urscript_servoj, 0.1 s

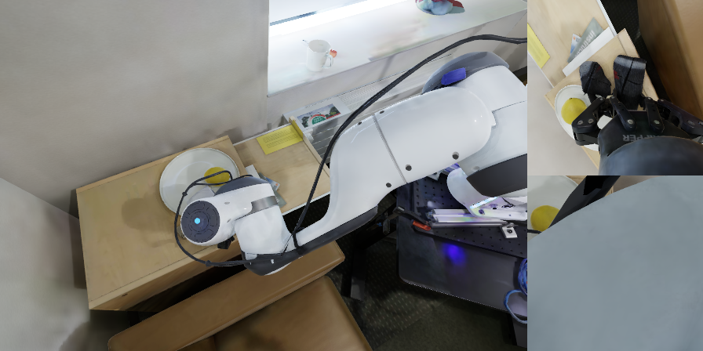R joints 35 65 -11 -64 -10 122 25, 678 288 25, 5 -31 -95, -15 94 -32, 48. Camera 522 495 736, 13 -48 -87, -96 -27 1
servoj([0.6111, 1.1311, -0.1898, -1.1212, -0.1666, 2.1377, 0.4339])
rq_move(116)

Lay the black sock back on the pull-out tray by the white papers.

servoj([0.6086, 1.1377, -0.1841, -1.1313, -0.1636, 2.1500, 0.4354])
rq_move(236)
